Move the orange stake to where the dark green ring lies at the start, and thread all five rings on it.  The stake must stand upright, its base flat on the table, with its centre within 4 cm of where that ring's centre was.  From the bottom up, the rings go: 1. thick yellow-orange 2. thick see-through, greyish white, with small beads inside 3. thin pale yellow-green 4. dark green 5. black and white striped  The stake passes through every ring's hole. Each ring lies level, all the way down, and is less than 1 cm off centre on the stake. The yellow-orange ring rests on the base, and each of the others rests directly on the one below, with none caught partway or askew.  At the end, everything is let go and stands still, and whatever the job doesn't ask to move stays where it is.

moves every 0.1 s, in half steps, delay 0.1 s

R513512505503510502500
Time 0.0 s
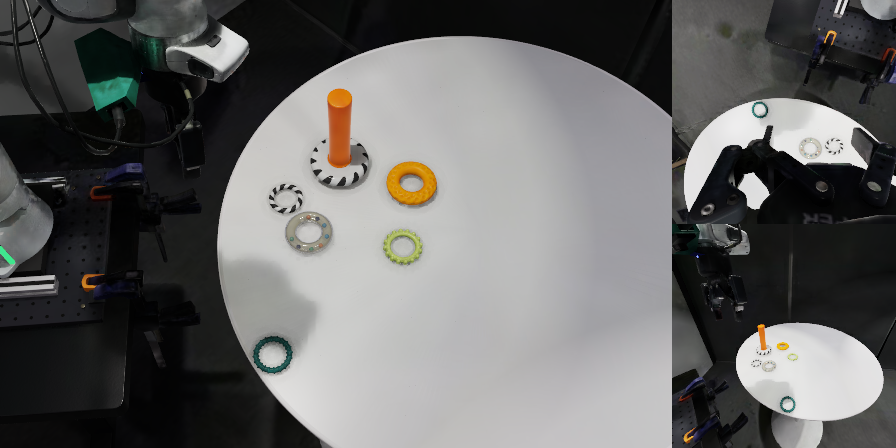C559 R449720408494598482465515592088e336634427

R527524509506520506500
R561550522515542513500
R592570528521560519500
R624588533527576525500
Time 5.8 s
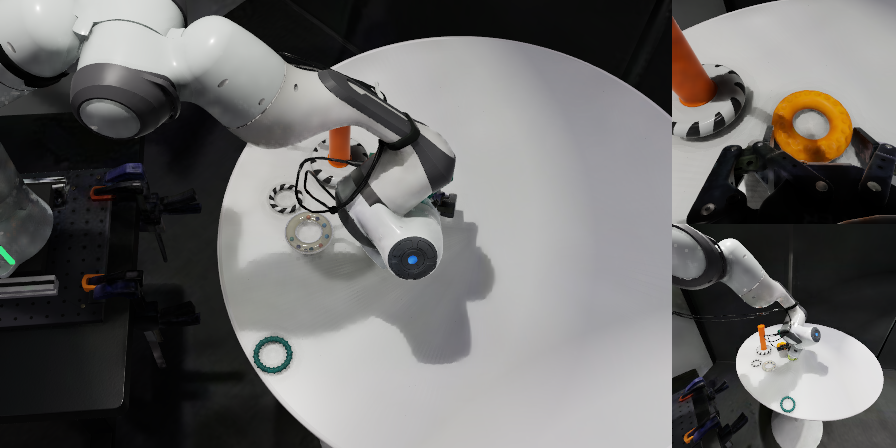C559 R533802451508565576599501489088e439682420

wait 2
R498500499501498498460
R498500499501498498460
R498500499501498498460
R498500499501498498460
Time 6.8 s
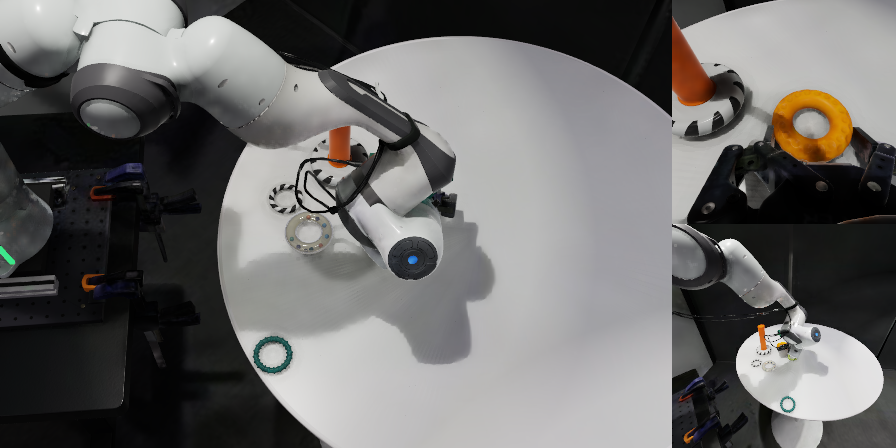C559 R534802451508565576599500490087e439682420

hold
R498482499
R498464499
R495428501
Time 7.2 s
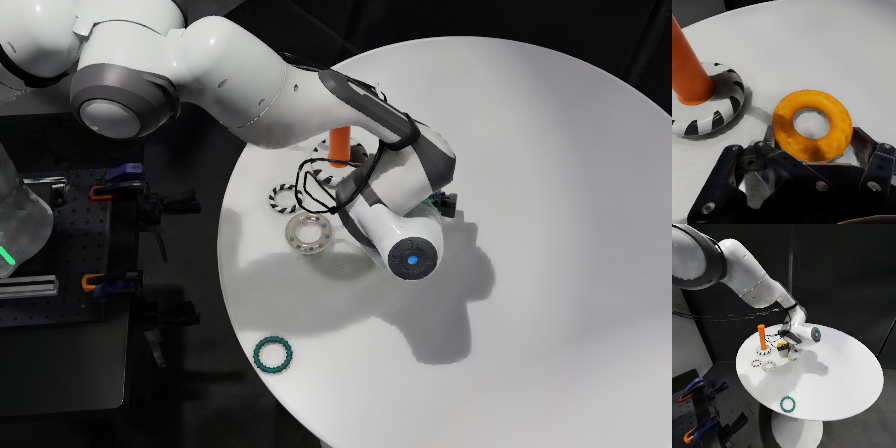C559 R534802451508565576599499490087e439682420

R489394503
R475358507
R457336510
R437320512498502508490
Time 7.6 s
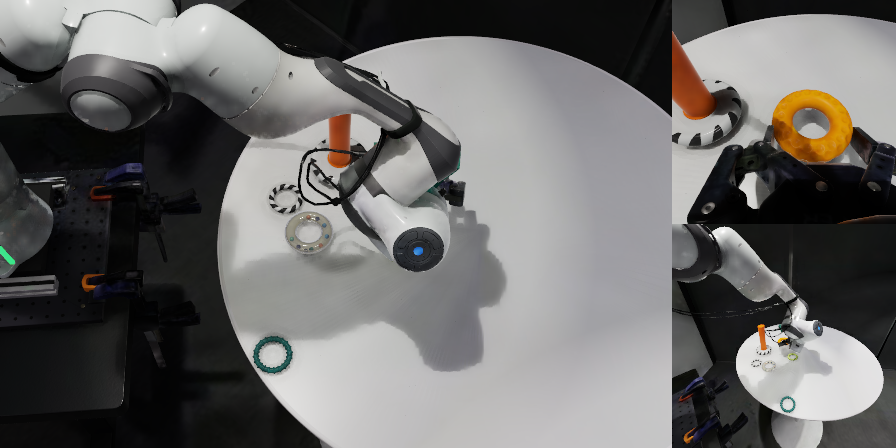C559 R537791452510563577599497490087e436676420

R421314512497500510490
R411312514496500511490
R406314515494500510490
R387338520494502510490
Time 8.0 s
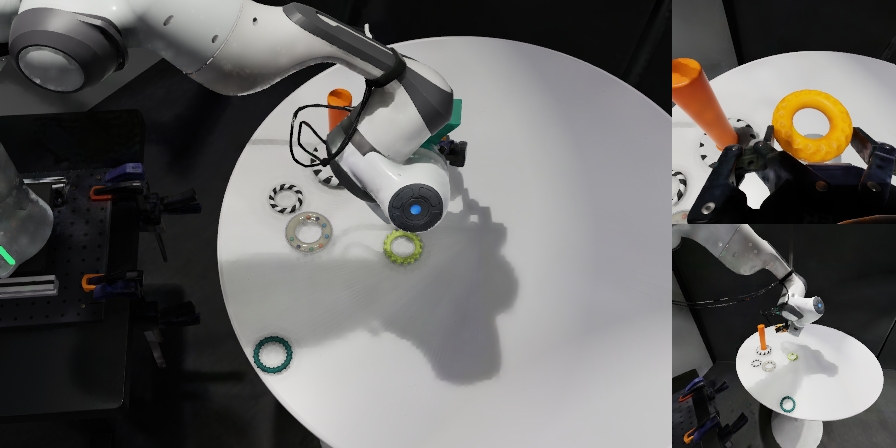C559 R533765454510562578599496490087e426661421

R369358526494502510490
R353408535494502510490
R344446539495502509490
R354482533493502508490
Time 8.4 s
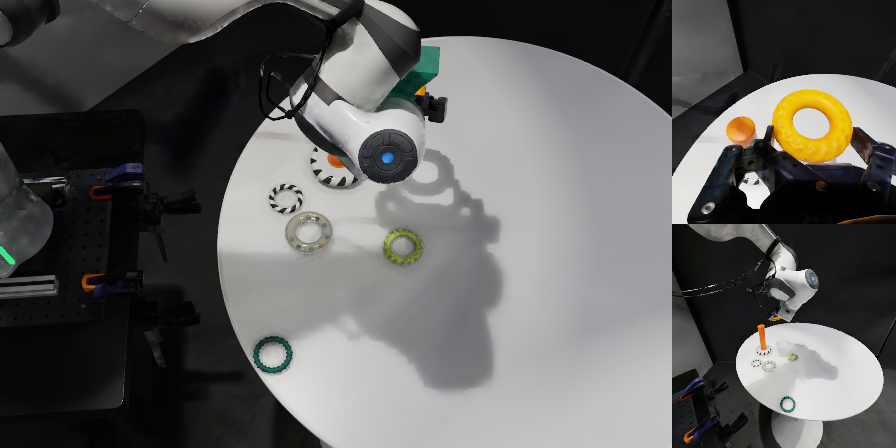C559 R522745459509562578600497491087e412646424

R371504527494504506490
R401522519494504503490
R426534513
R449534508
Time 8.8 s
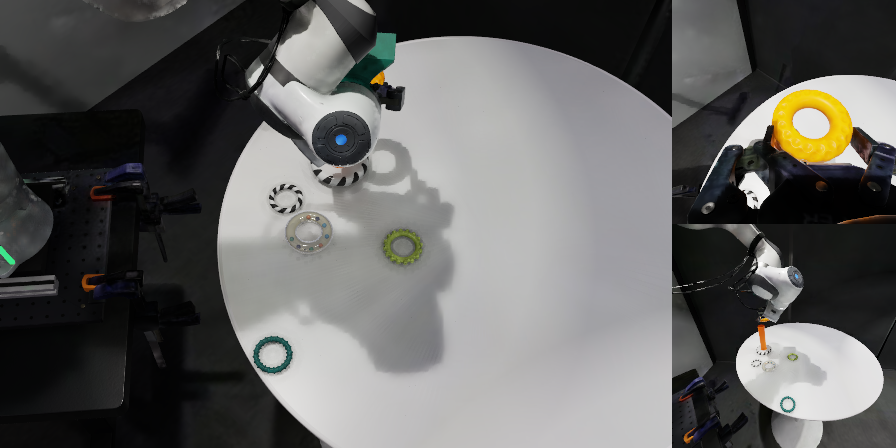C559 R507747463507563577600500491087e403640426

R465528505
R476514502
R482504503
R486498504
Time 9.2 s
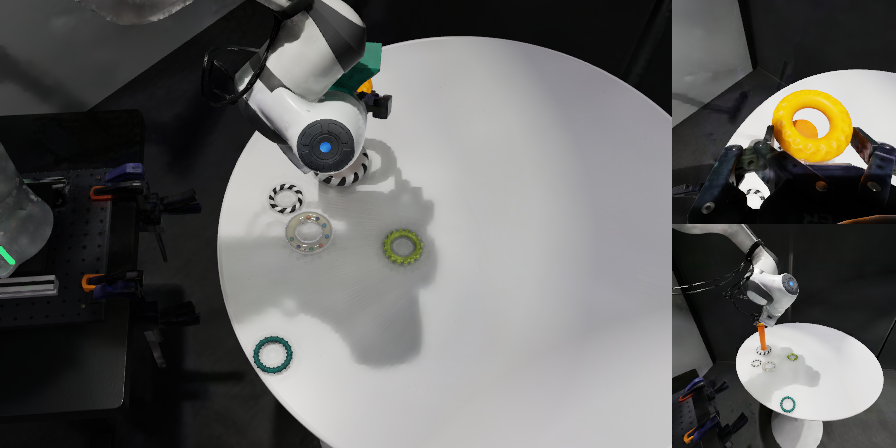C559 R503751463507564577600500491087e402639426

R486496504
R486496504
R486496504
R486496504
R486496504
R486496504
R486494504
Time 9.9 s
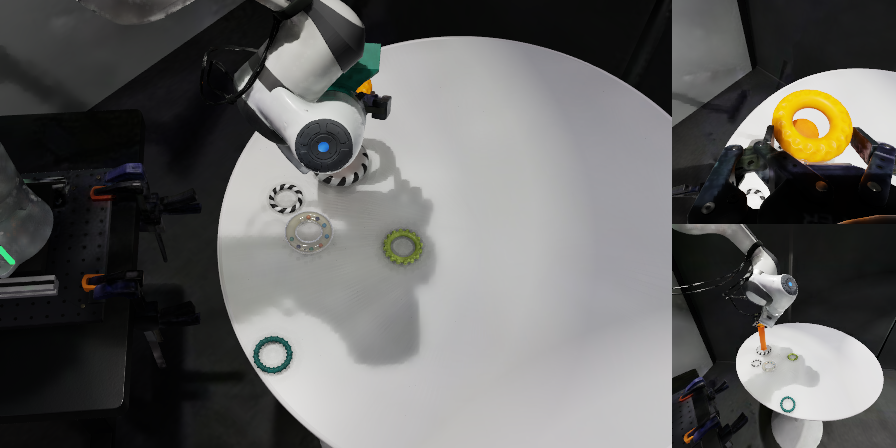C559 R503752463507564576600500490087e402639426

R490492501
R494492499
R494494499
R497494498
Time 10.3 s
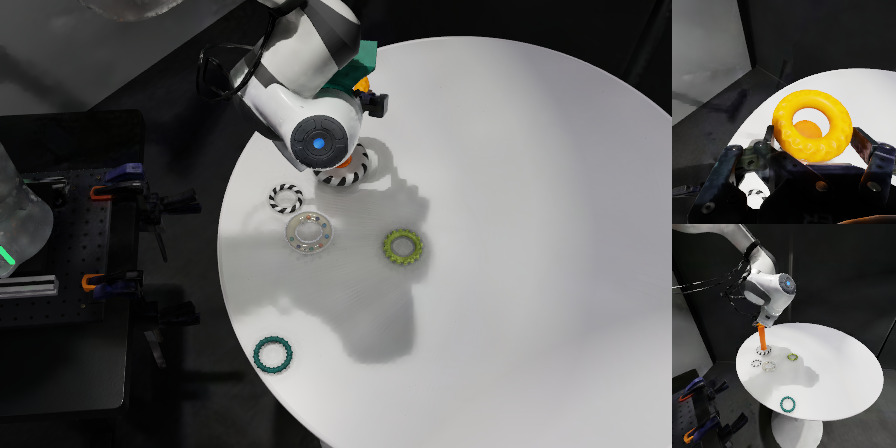C559 R502751464508564576600500490087e401639427

R497496498
R497496498
R497496498
R497496498
R497496498
R497494498
R497496498
R498496499
hold
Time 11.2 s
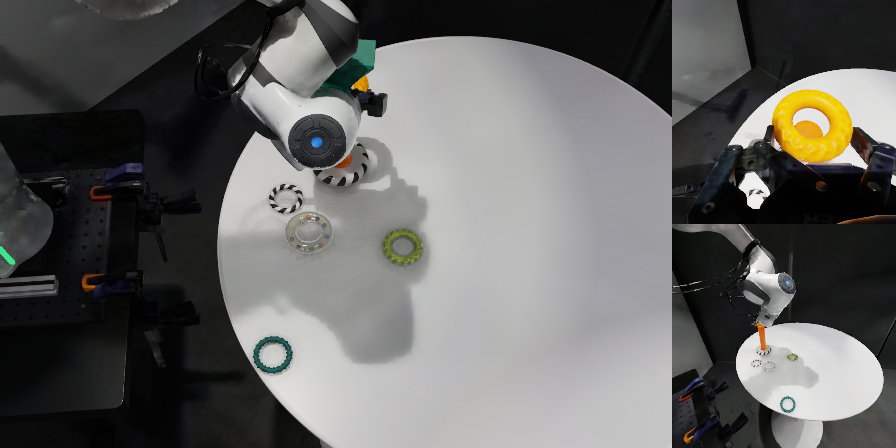C559 R502751464508565576599500490087e400638427

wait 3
R499506497
R500510493
R500514493
R501516491
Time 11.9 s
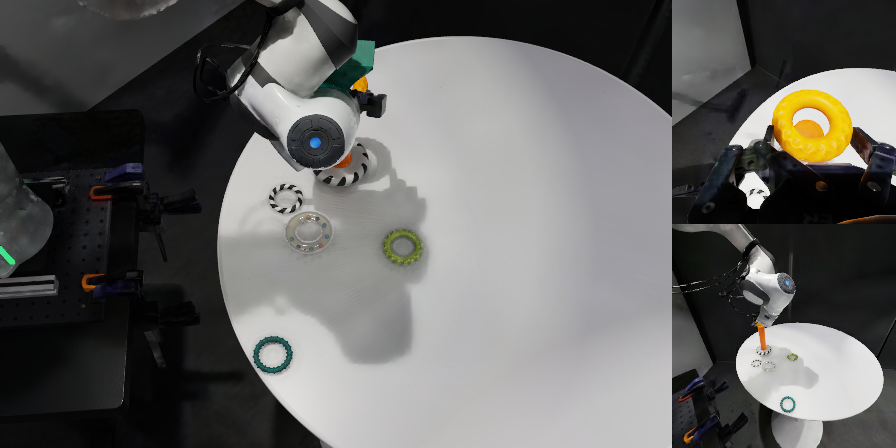C559 R501751463508565576599500490087e400638427

R501512494
R503510495
R504508498
R505508499
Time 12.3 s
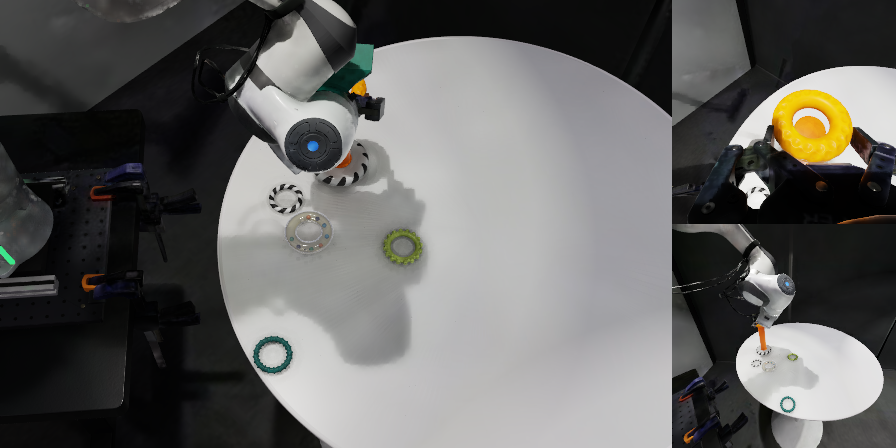C559 R501752462508565576599500489087e400638427

R505508499
R505508499
R505508499
R505508499
R505508499
R505508499
R505508499
R505504499
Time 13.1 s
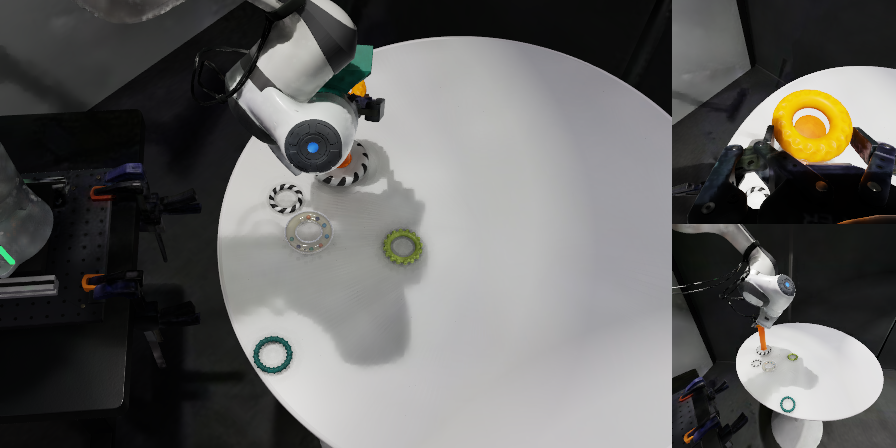C559 R501753462508565576599500489087e400638427

R505502499
R507498500
R507496500
R507496500
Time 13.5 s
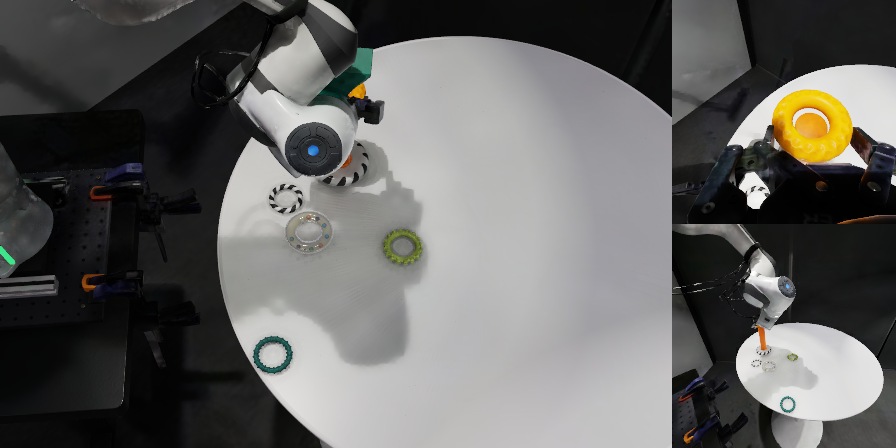C559 R501754462508565576599500490087e401639426

R506496501
R506508501
R506522501
R504536500
R503546502
R503562502
R504572505
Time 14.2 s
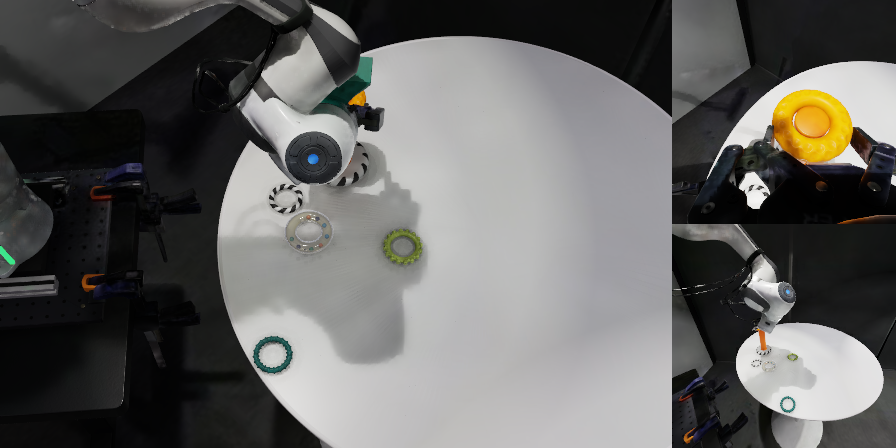C559 R501759462508565576599500489087e404641426

R506590506
R508604507
R508612507
R509616508
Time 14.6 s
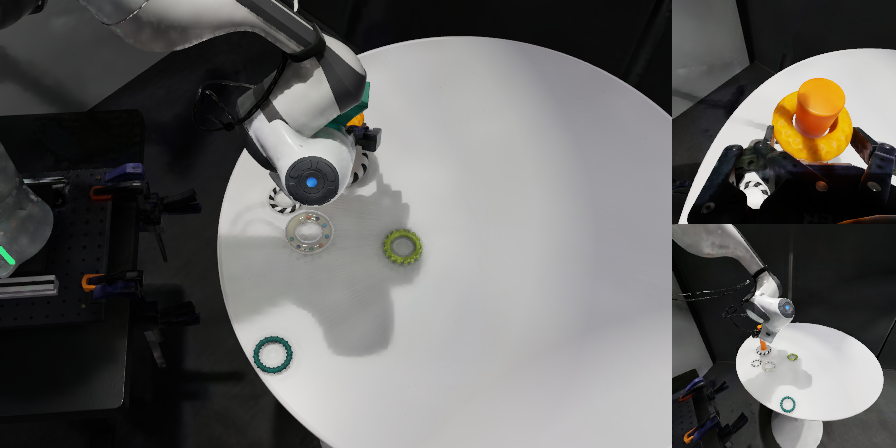C559 R500772461508565576599500489087e411645426

R509606508
R511596509
R512574507
R512558507
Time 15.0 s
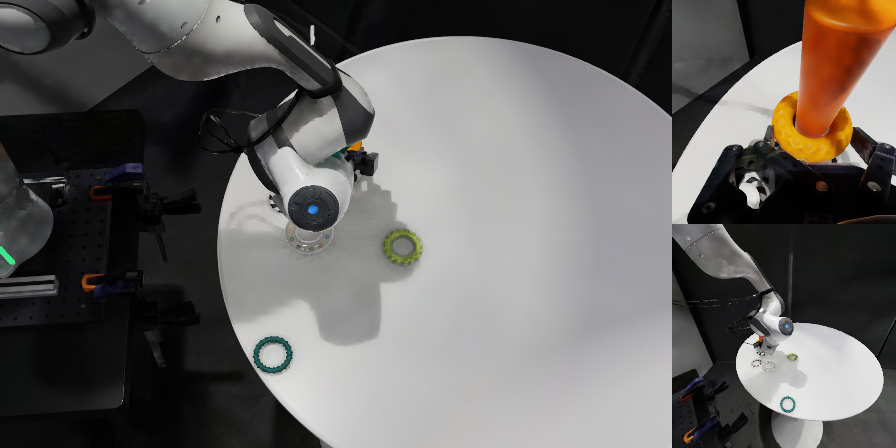C559 R500788462508565576599500489087e420653426

R513540505
R511528504
R510514506503500499514
R509504505
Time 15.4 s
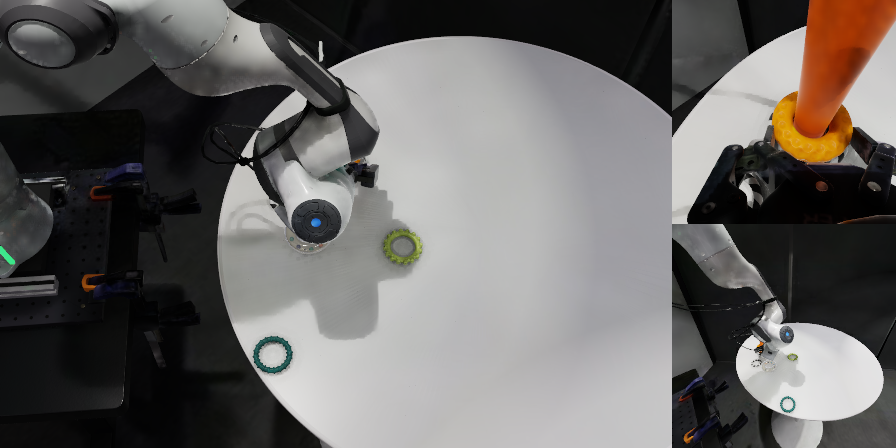C559 R500795462507565576599501490087e425658426

R508498507
R508494507
R506494506
R506494506
R504496505
R504496505
R504496505
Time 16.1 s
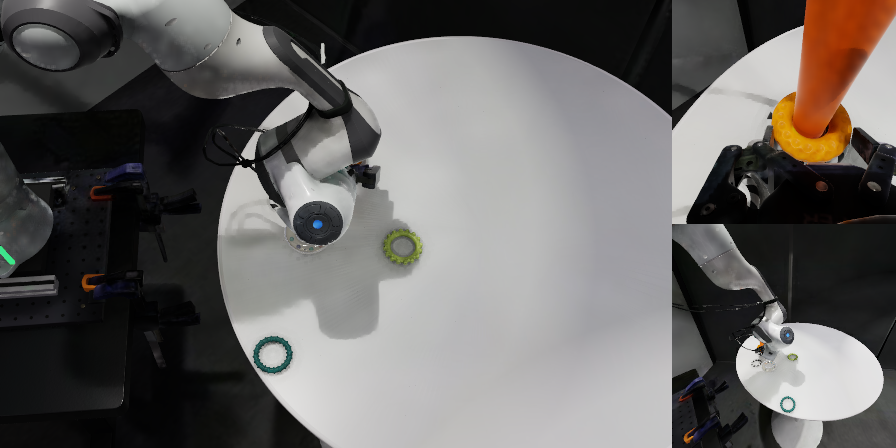C559 R501796462508565576599500490088e425659425

R504496505
R504496505
R502496504
R503498502
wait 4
R498492483
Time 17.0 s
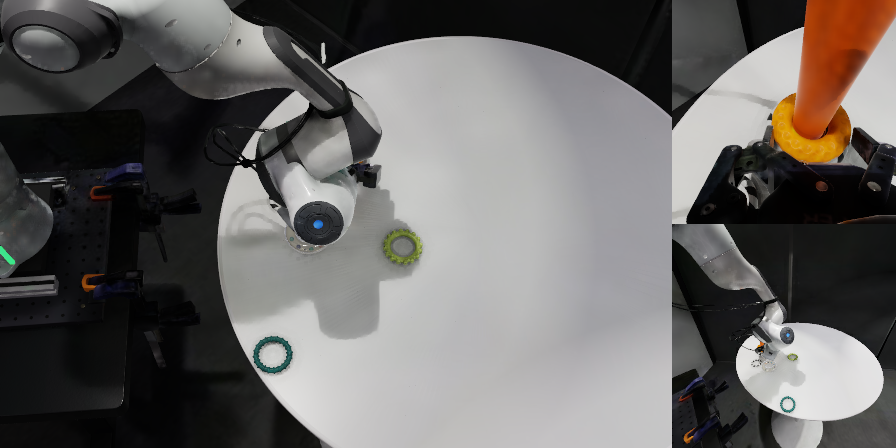C559 R501796462508564576599500490088e425659425

R496486463
R489474427
R483464398
R466460372
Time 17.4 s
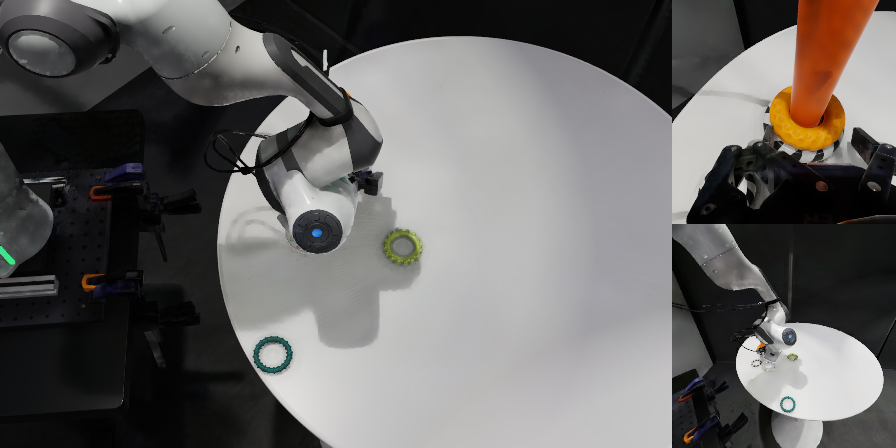C559 R502795456509564576599500488088e425658422

R452460359
R437466353
R424472352
R422478367
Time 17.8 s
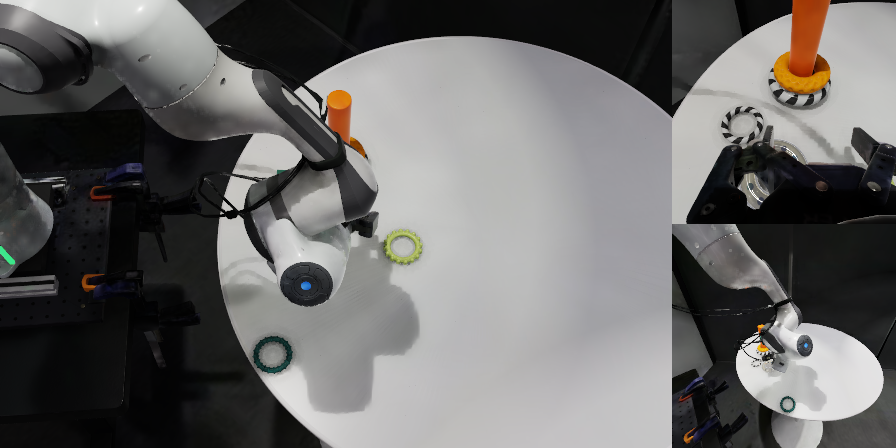C559 R499793434510564576599499487088e423657415

R423482382
R437502429501494503500
R450522471501494503500
R464530507500494504500
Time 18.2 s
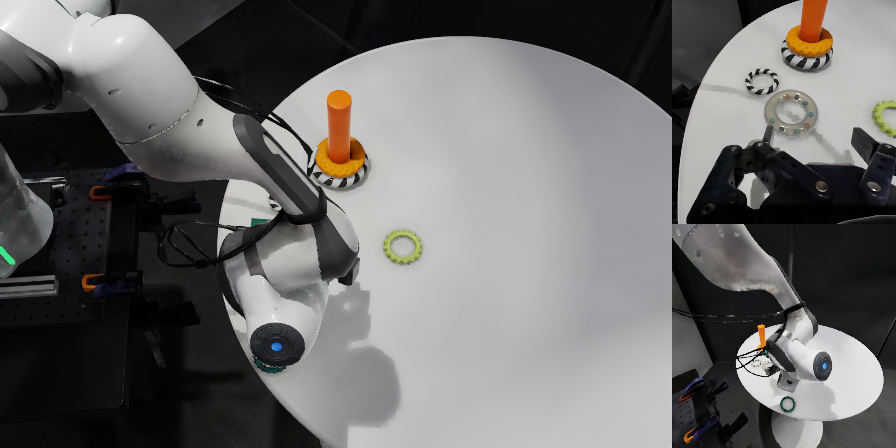C559 R491793415511564576599499487088e421657408

R472532525500492504500
R480522523498494503500
R487510515
R492502507
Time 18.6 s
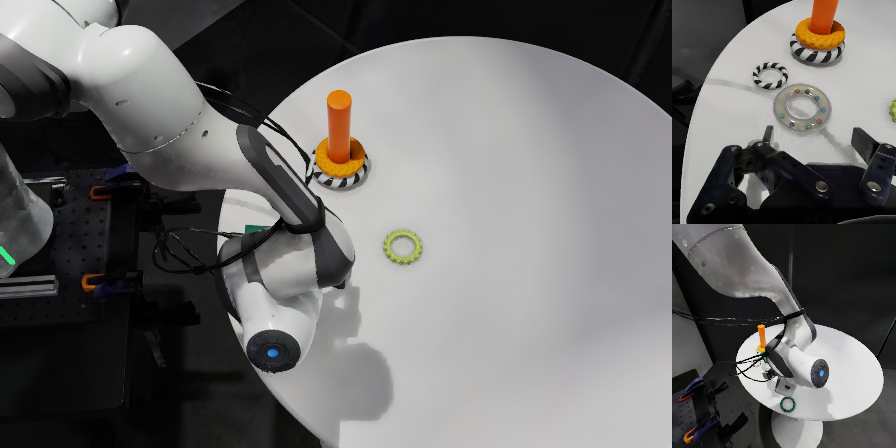C559 R488797417509563577599500489088e422659407

R492498502
R492498502
R492498502
R492498502
R492498502
R492498502
R492498502
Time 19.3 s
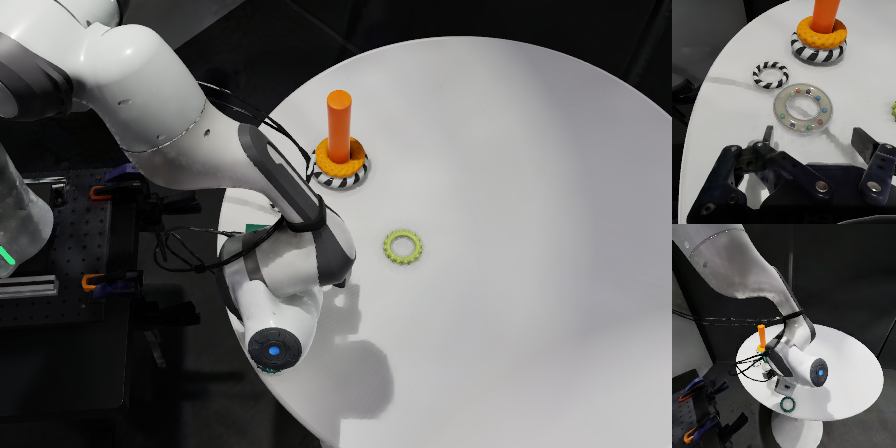C559 R488797417509564577599500489088e423659407

R490496501
R491494499
R494494499
R495492497
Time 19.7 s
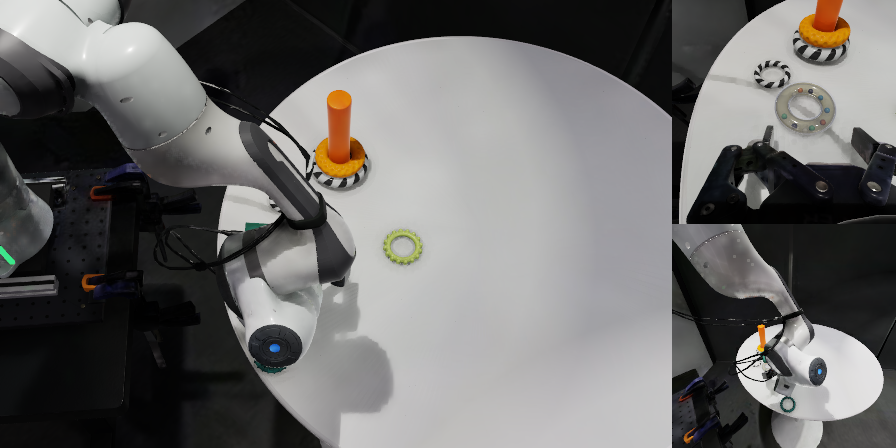C559 R488798418508564576599500490088e423659408

R497492498
R497492498
R496492500
R496492500
R497502512
R498512524
R501516535
R504520541
R506518542
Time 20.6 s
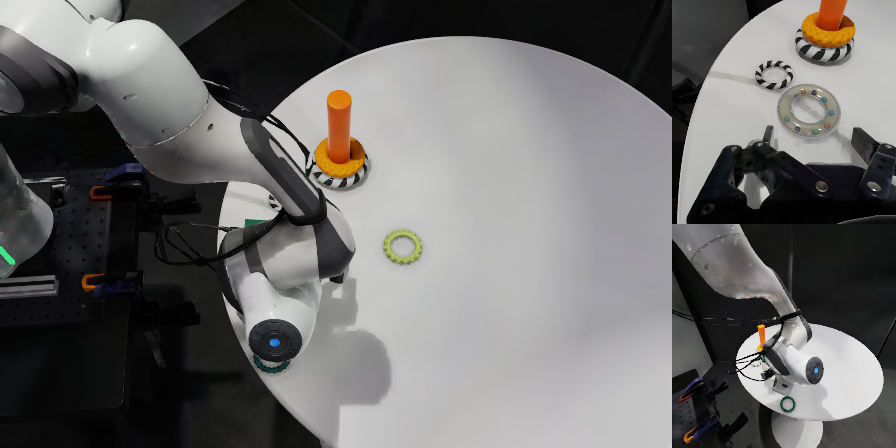C559 R487799420507565576600500490088e423659409

R507516541
R508514535
R508512530
R507510520
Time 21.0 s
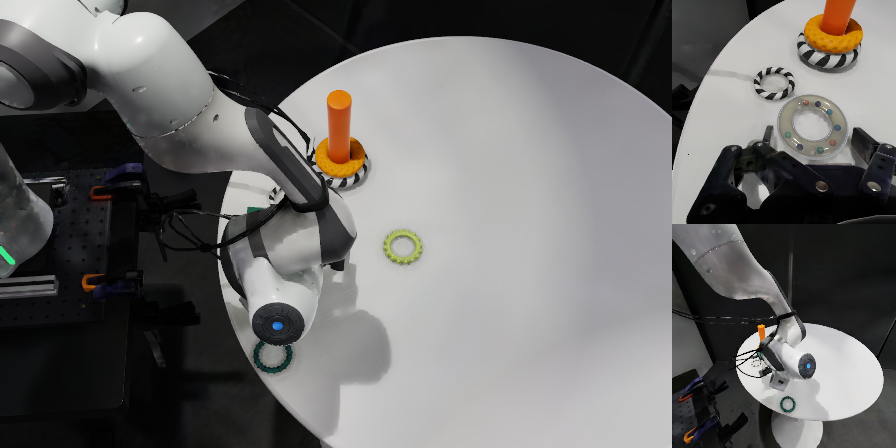C559 R487801426507565575600500490088e424659411

R506508510
R506508506
R505506503
R505506503
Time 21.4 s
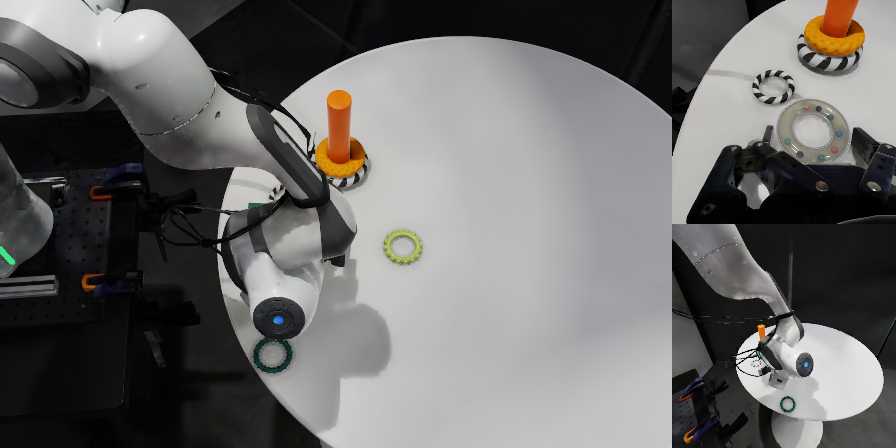C559 R488801428507565575600500490088e424660412

R503504502
R503504502
R505504503
R505504503
R503504502
R503504502
R503504502
R503504502
R503504502
R504504500
R504502500
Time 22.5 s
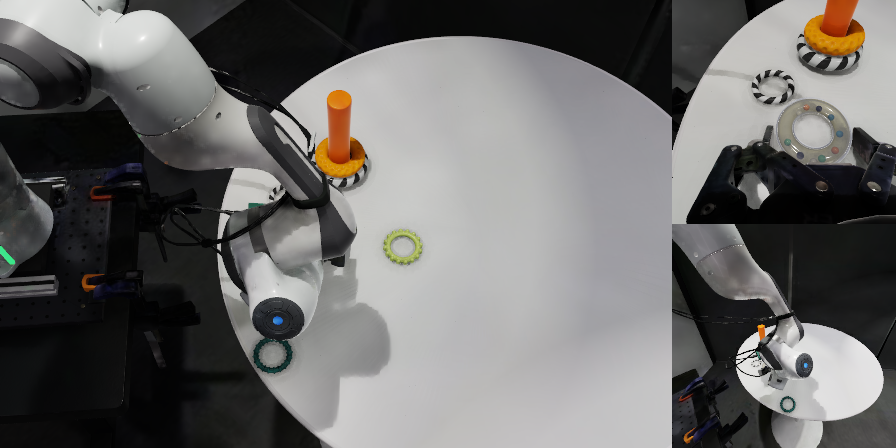C559 R488802428508565576599500490088e424660412

R504500498
R504500498
R504498498
R505498499503500499460
R505498499503500499460
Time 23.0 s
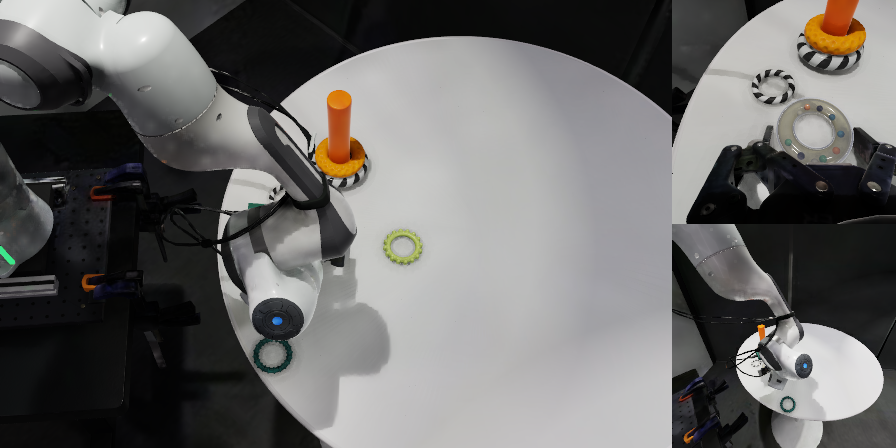C559 R488802428508565576599500490087e425660412

R505498499503500499460
R505500499503500499460
R505500499502500501460
R504500498502500501460
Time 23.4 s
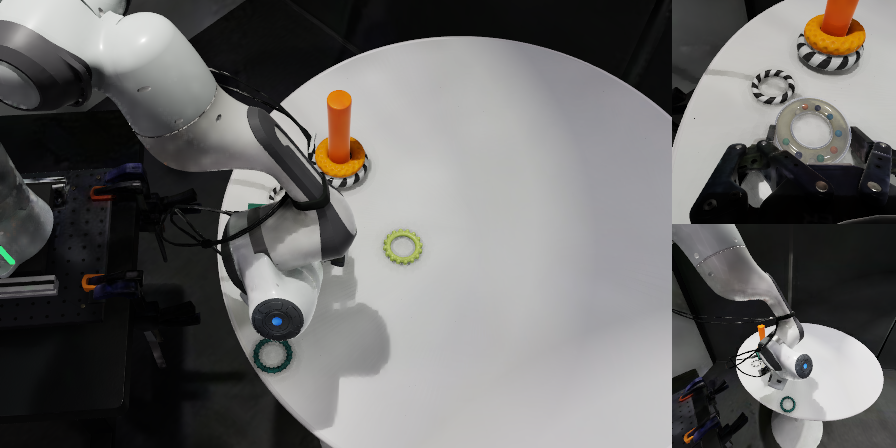C559 R488802428508565576599500490083e424660412

R504500498
R505500499
R504500498
R504500498
R505480499
R505462499
R505426503
R505392507
R506356522
R501336535
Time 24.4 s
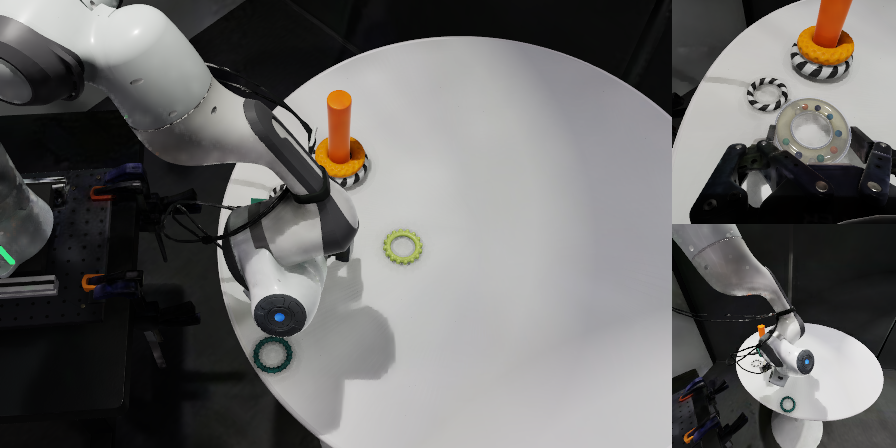C559 R491796429509564576599498489083e422657412

R498322552
R494316563499498506490
R491314571499498506490
R490316570499498506490
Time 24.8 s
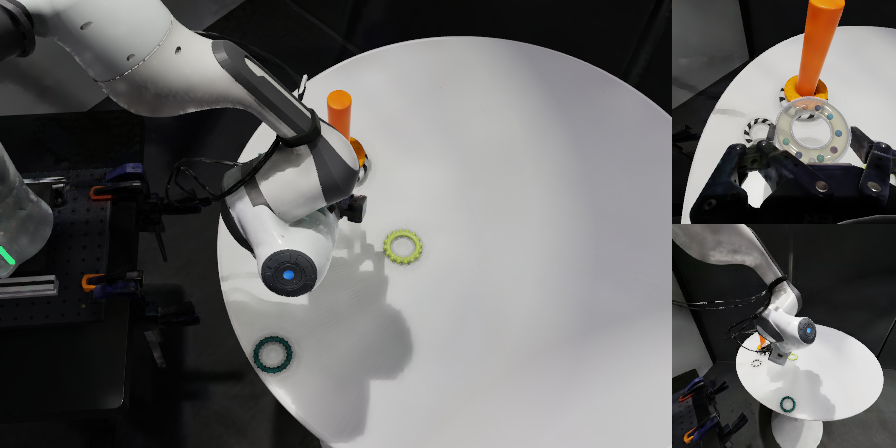C559 R495773435510563577599497489083e411646417

R493332579498498508490
R497350586498500508490
R501396598498500508490
R505438604498498508490
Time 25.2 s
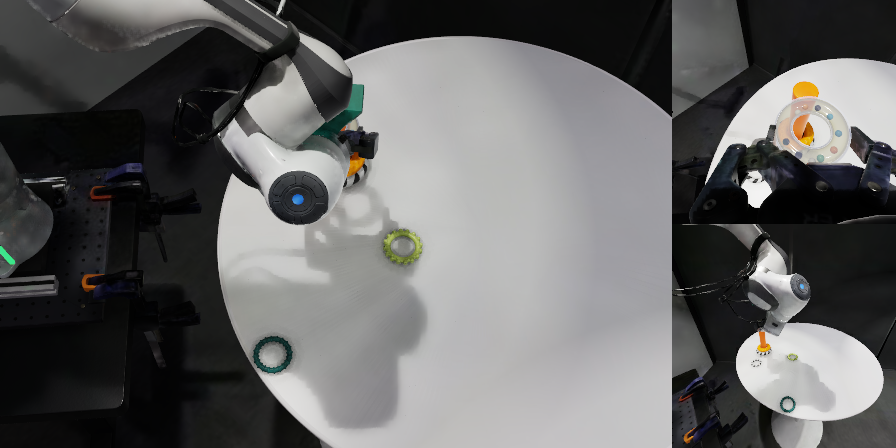C559 R499749447510563577599497489083e399638422

R507478592498500508490
R512504579498502508490
R513522554499504506490
R512536535500504504490
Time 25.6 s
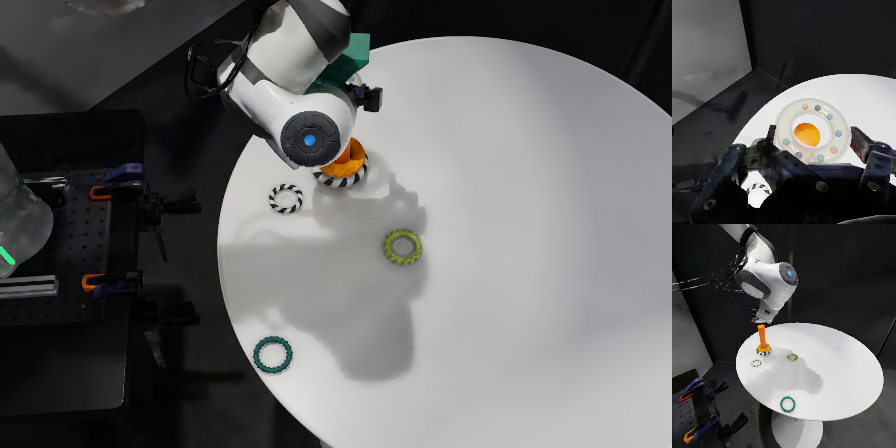C559 R500745461508564576600498491083e396636426

R511540518
R508536507
R507522504
R508508502
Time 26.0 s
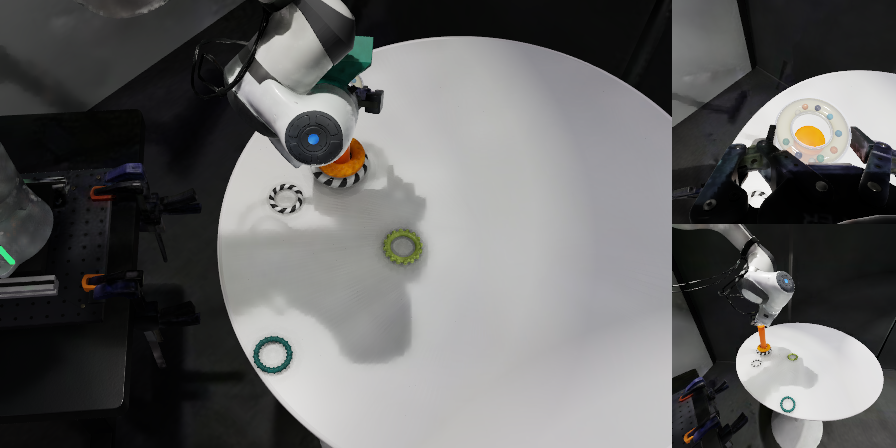C559 R501750464508564576599500490083e399638427

R507498504
R507494504
R507494504
R507494504
R507494504
R507494504
R505494503
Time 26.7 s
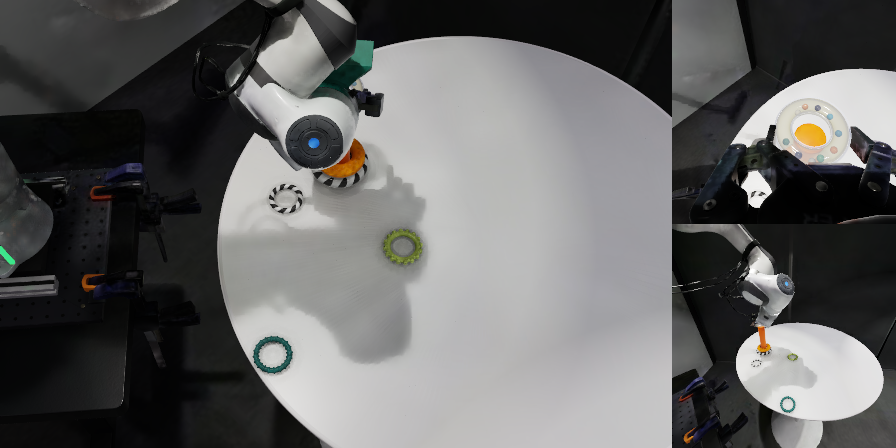C559 R501751464508564576599500490083e400638427

R504496500
hold
hold
hold
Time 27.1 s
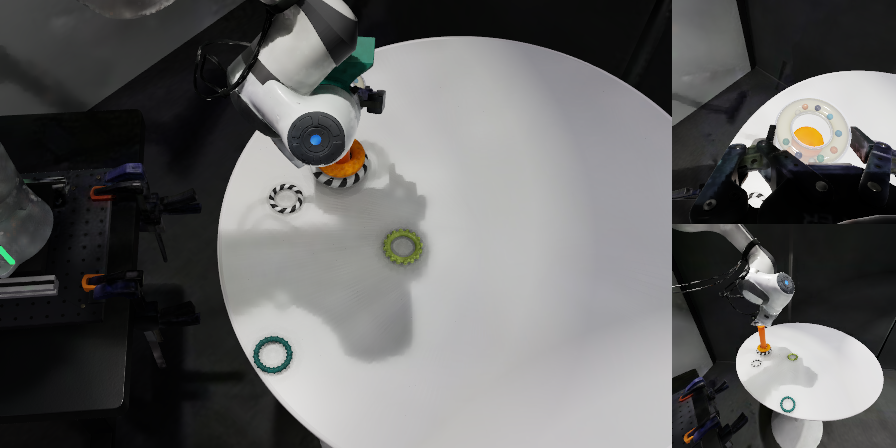C559 R502751465508564576599499490083e400638427

hold
R499514497
R499528497
R499542497
R499552497
R498556499
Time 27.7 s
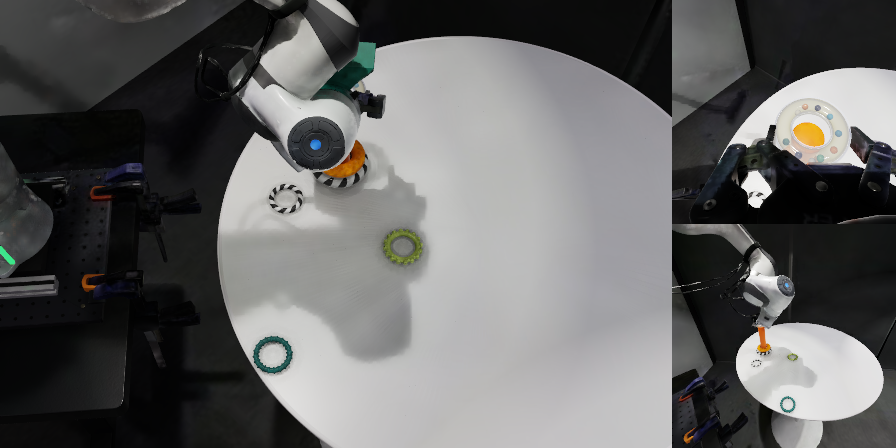C559 R502754464508564576599500489083e401639427

R498558499
R500572500
R500588500
R502604501
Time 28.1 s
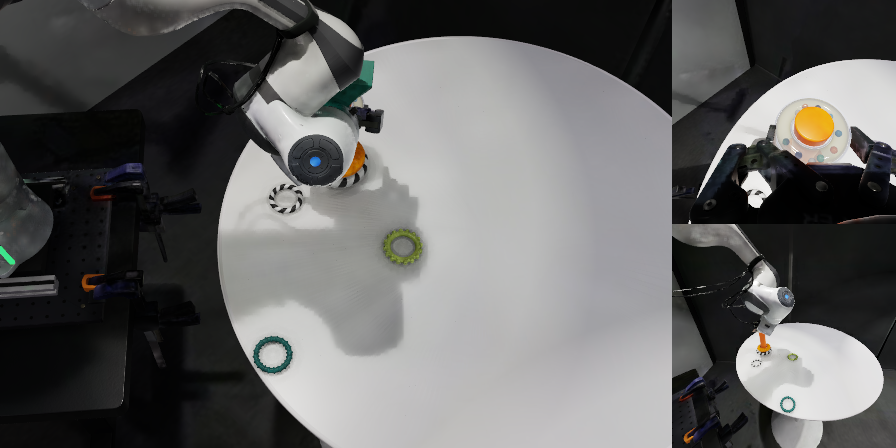C559 R501762464508564576599500489083e406642426

R503616502
R505610503
R507602504
R509580505
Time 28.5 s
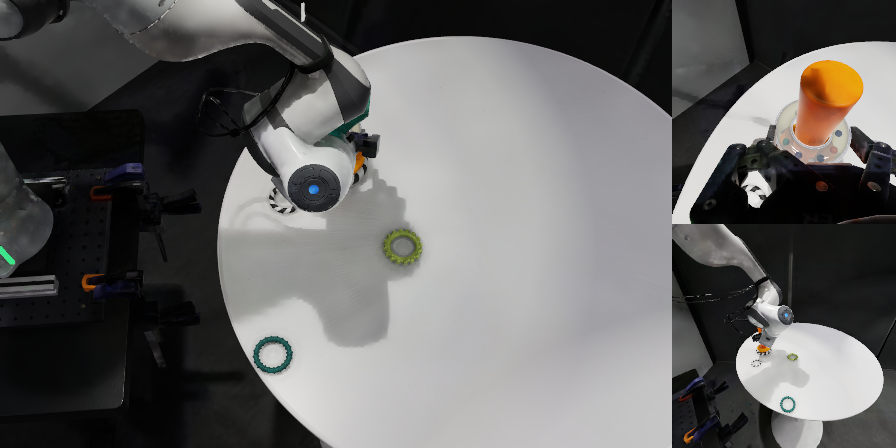C559 R501778463508565576599501489083e415648426

R509562505
R509544505
R506534506
R504520505501498498514
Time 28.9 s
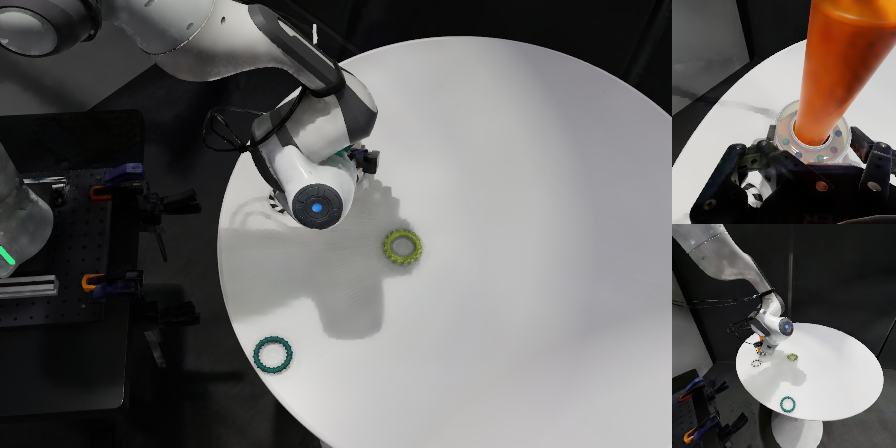C559 R501788463508565576599501489083e421654426

R504510505501498498506
R504504505501498498506
R502502504
R501502503
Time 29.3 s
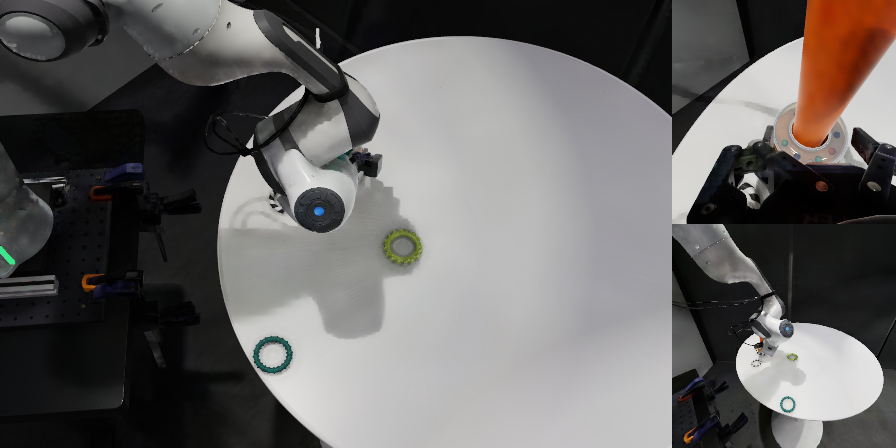C559 R501790463508565576599501489088e422655426

R500502504
R500502504
R498502503
R498504503
R498504503
R498504503
R498504503
R498502503
R498502503
hold
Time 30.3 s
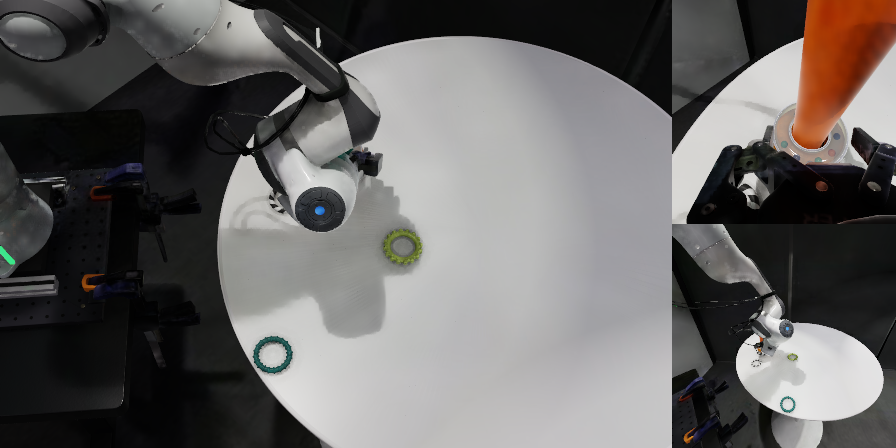C559 R501790464507564576599501490088e422655426

hold
hold
hold
R499494478
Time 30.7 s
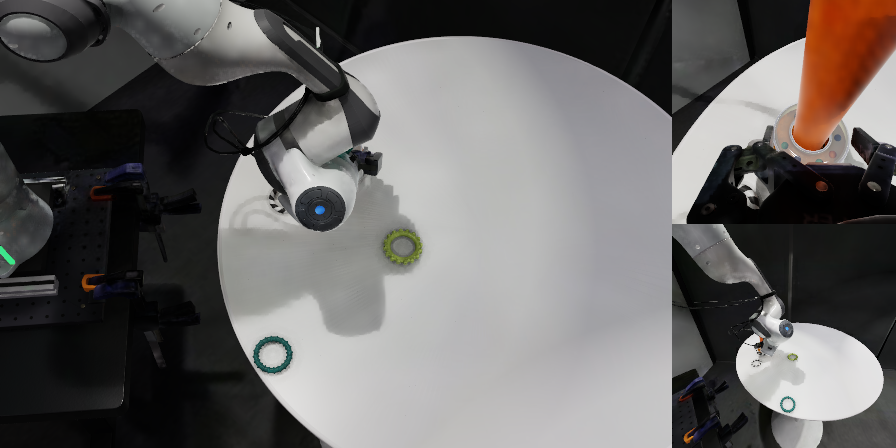C559 R501790464507564576599500490088e422655426

R496488459
R495476425
R490466397
R506466377
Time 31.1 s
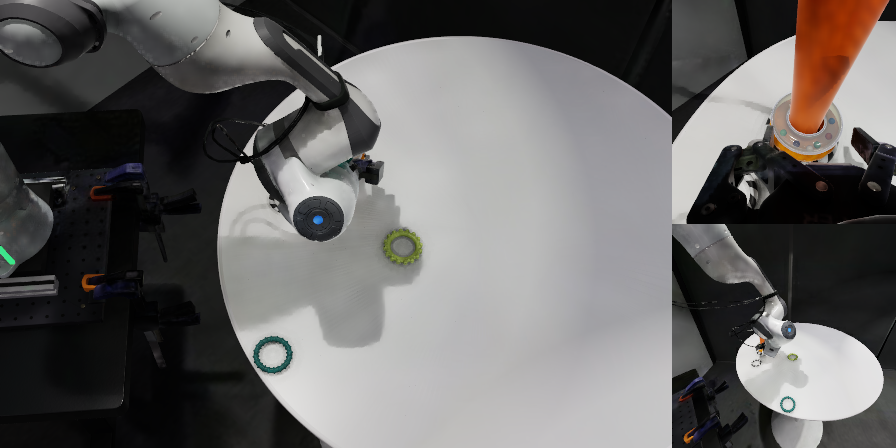C559 R502790458509565576599500489088e422655423

R526468367
R552480362
R575498358
R584516362501496505500
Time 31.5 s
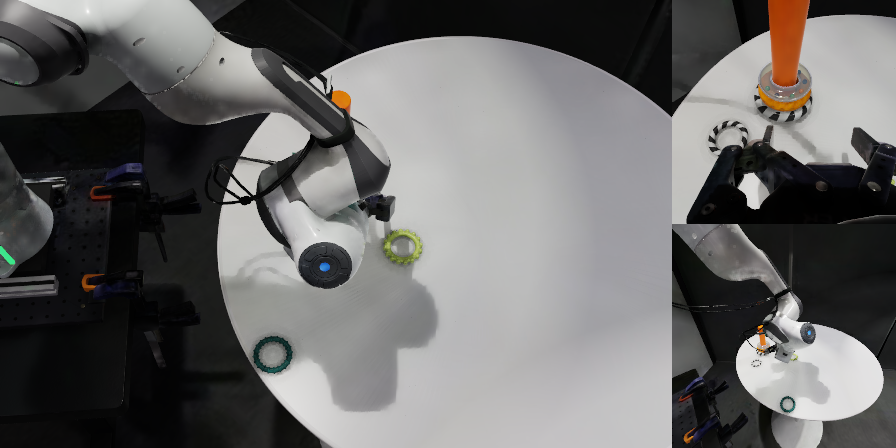C559 R508785437511565576599497488088e423657416

R590528365502496508500
R584536382501496510500
R579536395501496510500
R561548438501496510500
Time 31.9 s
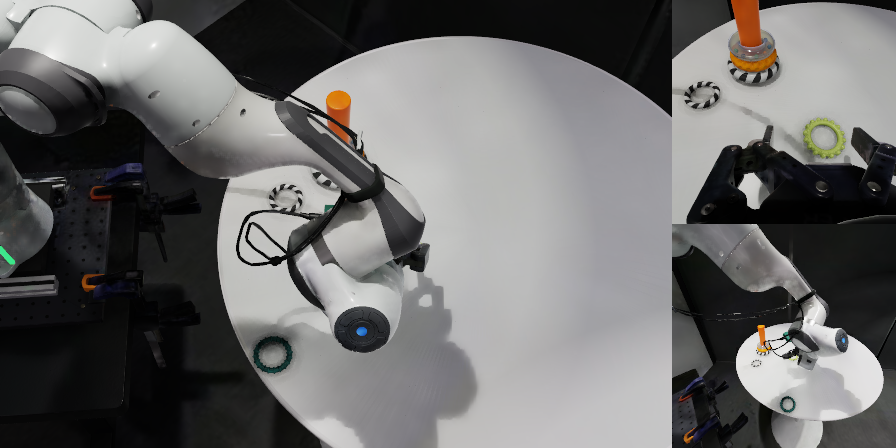C559 R520787416512564576599496488088e429668407

R546556476501496510500
R525552505501494510500
R514542520501494510500
R506522517499496509500
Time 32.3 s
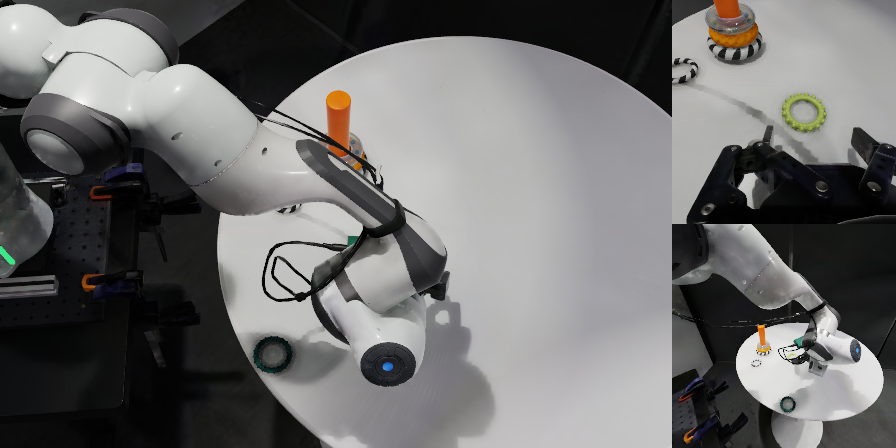C559 R527795410512564576599496488088e434679403

R501504510499496509500
R499494506499498509500
R498492503499498509500
R495492504499498509500
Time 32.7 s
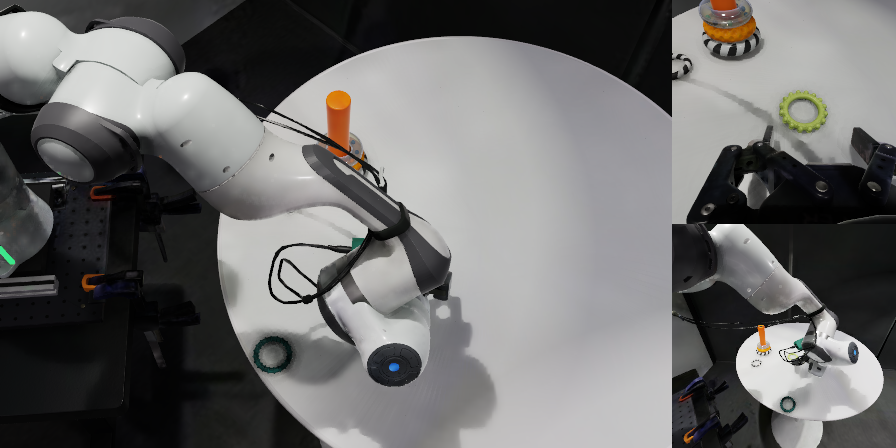C559 R528798412511564576599497488088e435682403

R493494505499498509500
R493496505499496509500
R493496505499496509500
R493496505499496509500
R490496506499496509500
R490496506499498509500
R493496505498498508500
